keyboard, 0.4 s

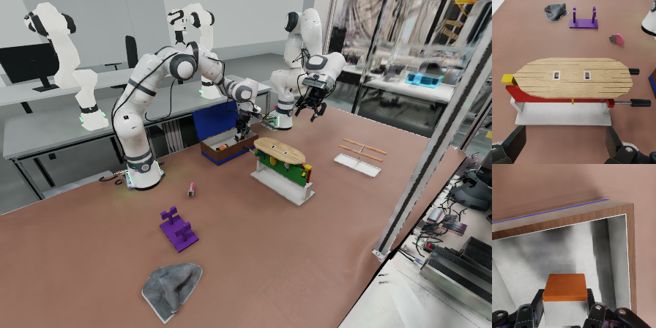R -37 689 1291, -22 96 -16, 53 -1 -84, 47. L 285 465 1053, -50 72 -48, -69 0 72, 85. Camera 775, 0 58 82, 100 0 0

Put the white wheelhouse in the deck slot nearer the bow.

R> d18 r72 s31 k5 e6 l6 x13 L> x1
